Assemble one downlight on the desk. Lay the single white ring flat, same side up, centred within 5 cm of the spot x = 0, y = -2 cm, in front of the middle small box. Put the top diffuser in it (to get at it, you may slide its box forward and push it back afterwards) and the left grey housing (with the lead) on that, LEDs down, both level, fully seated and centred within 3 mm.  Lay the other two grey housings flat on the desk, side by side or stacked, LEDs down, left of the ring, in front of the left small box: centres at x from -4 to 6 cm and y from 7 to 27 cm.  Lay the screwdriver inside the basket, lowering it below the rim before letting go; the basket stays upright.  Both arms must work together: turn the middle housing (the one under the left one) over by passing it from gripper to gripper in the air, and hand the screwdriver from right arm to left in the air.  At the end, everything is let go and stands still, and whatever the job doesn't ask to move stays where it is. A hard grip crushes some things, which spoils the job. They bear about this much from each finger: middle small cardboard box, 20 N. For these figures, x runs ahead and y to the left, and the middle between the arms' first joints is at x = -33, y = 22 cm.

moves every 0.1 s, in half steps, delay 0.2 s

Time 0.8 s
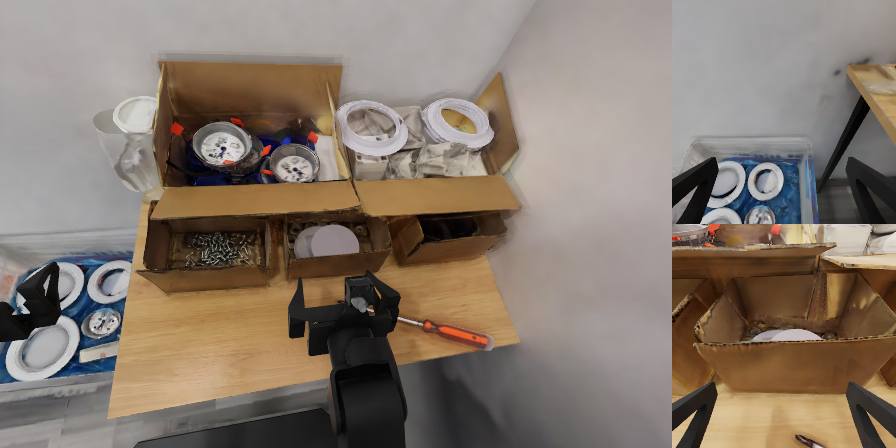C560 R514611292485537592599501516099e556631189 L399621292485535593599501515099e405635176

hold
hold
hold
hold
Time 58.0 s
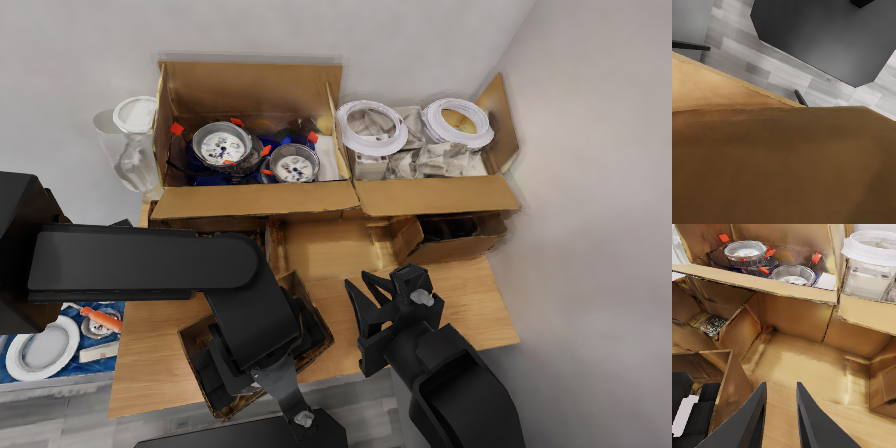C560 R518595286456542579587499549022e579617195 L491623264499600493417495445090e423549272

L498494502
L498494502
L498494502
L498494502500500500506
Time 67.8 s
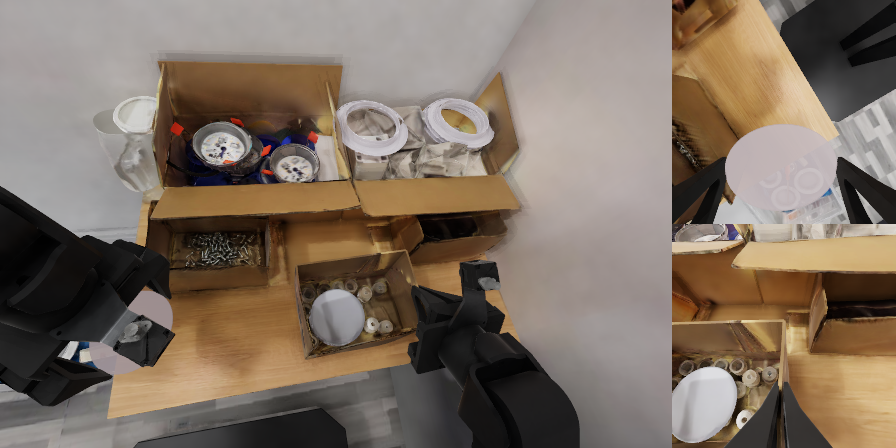C560 R541600289480558579598505521003e586611193 L460594266521597490461499408083e377527257

R479500568
R476502559502504500500e486504565
R478506549502506502500e483504554
R471504544
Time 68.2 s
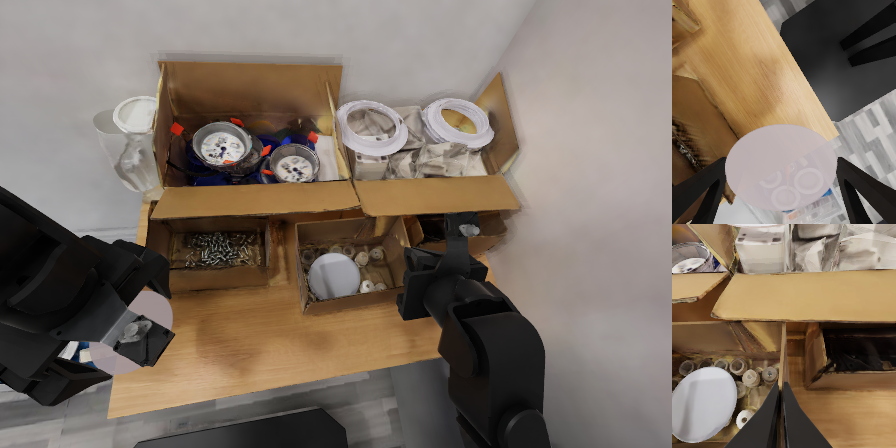C560 R539601302485558580599503516003e583613207 L460594266521597490461499408083e377527257

R480502537504504503500
R481500531
R482502523
R489500520504500501500
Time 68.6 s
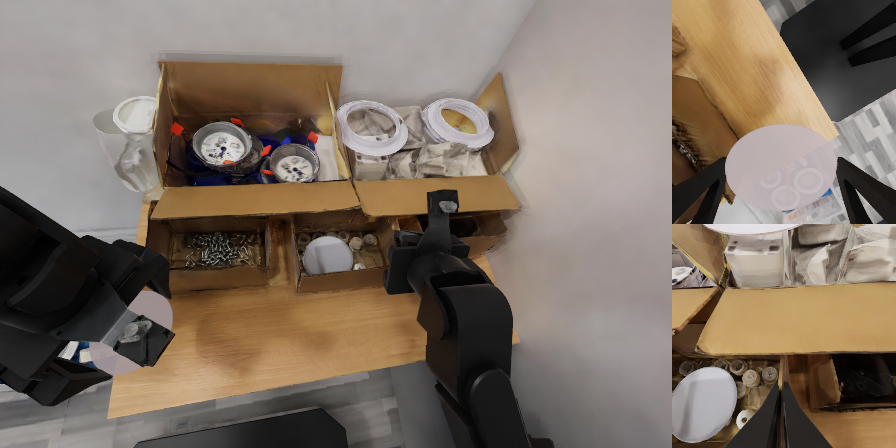C560 R536602308487559580599503514003e581613214 L460594266521597490461499408083e377527257

R491502519504502499500e499496518
R487500518e499494520
R489500517503498496500
R497498520
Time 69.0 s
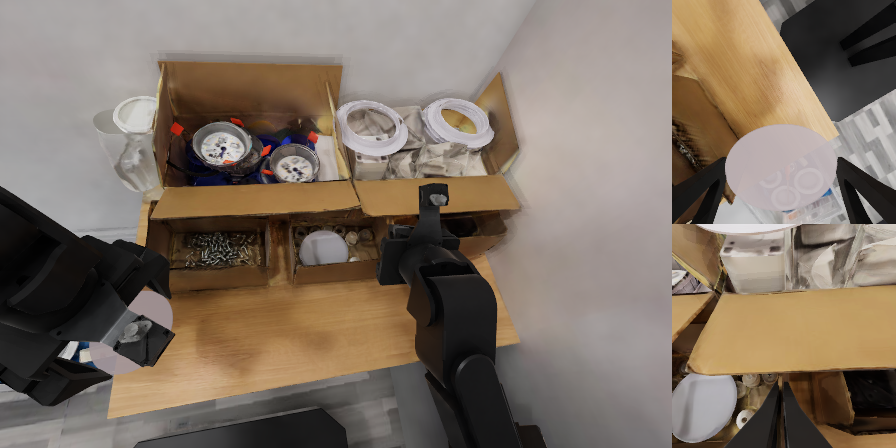C560 R534604311487559580599503514003e580614217 L460594266521597490461499408083e377527257

R499496516
R501496508
R499494506
R499494506
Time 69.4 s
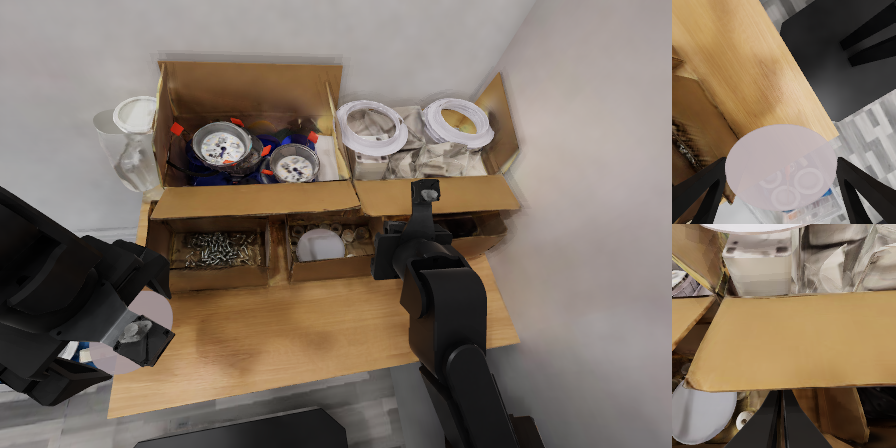C560 R534605313488558580599502514003e579614219 L460594266521597490461499408083e377527257

R499494506
R499494506
R499494504
R500494502
R500496502
R500496500
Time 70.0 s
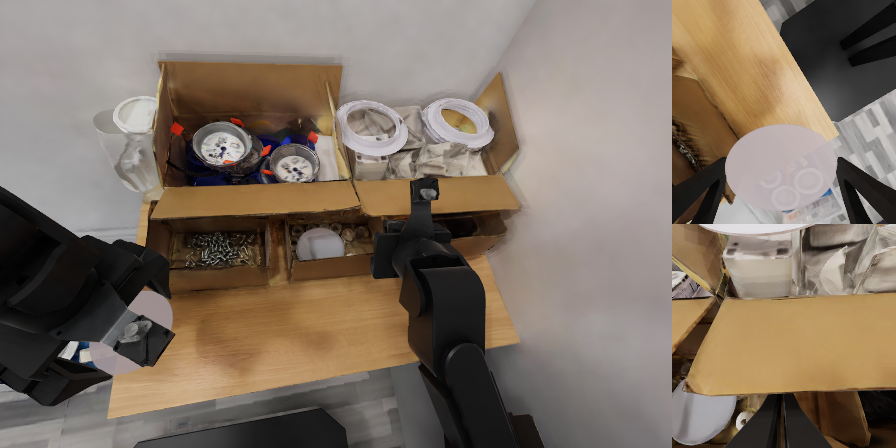C560 R534605313488558580599502514003e579613219 L460594266521597490461499408083e377527257

hold
hold
R500498500502500500518
R500498500502500500518
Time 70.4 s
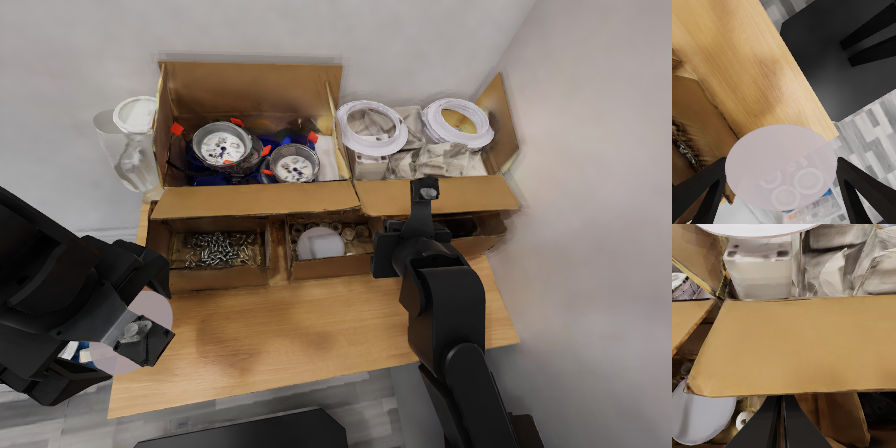C560 R534604313488558581599502514003e579613219 L460594266521597490461499408083e377527257

R500500498500500500512
hold
hold
hold
